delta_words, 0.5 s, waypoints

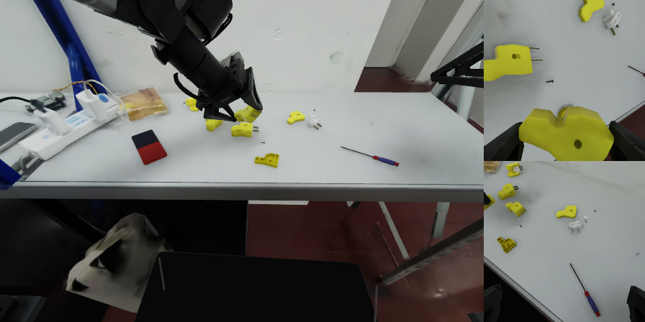R 304 122 288, -50 59 63, 83 13 54, 90. L 3 232 367, 58 79 20, 82 -55 -19, 61. Camera 338, -1 72 69, 100 2 0

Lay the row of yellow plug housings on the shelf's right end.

R left 85 down 5 away 29 tipaway 20 ccw 19 tipleft 10 close 5 L right 27 up 51 near 1 tipaway 1 cw 5 tipright 28 close 10
